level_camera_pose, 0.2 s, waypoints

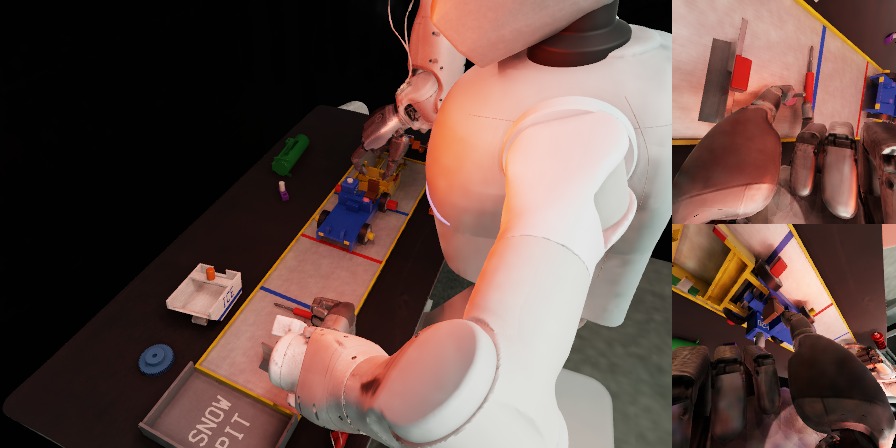R 92 638 865, -1 100 1, 90 1 -44, 38, tips -56 -69 198, -52 -117 199, -28 -77 96, -8 -81 90, 9 -89 81. L -54 729 497, -57 50 65, 75 0 66, 20, tips -51 79 193, -50 108 194, -29 79 95, -10 81 92, 9 87 82. Camera 765, 0 68 73, 100 0 0
R523660466499600501590501456038t500500500i500500500m500500500r500500500l500500500 L486682374443550565575500566020t500500500i500500500m500500500r500500500l500500500

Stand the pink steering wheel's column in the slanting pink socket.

R523660466499600501590501456041i500501500 L486683375442550564574500567018
